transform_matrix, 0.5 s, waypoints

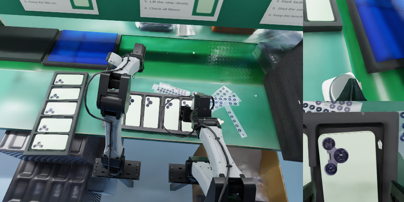R 269 -158 87, 62 2 -78, -1 -100 -4, 79. L 477 247 122, 34 77 -54, 94 -21 28, 0. Camera -126 16 832, 51 2 -86, 7 -100 1
right matrix: 0.784 -0.009 0.621 0.269 -0.029 -0.999 0.022 -0.158 0.620 -0.035 -0.784 0.087; gripper: 0.079
left matrix: -0.108 0.936 0.335 0.477 0.598 -0.208 0.774 0.247 0.794 0.284 -0.538 0.122; gripper: 0.000

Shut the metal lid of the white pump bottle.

right matrix: 0.785 -0.009 0.620 0.269 -0.029 -0.999 0.022 -0.158 0.619 -0.035 -0.784 0.087; gripper: 0.078
left matrix: -0.094 0.939 0.332 0.475 0.592 -0.216 0.777 0.245 0.801 0.269 -0.535 0.107
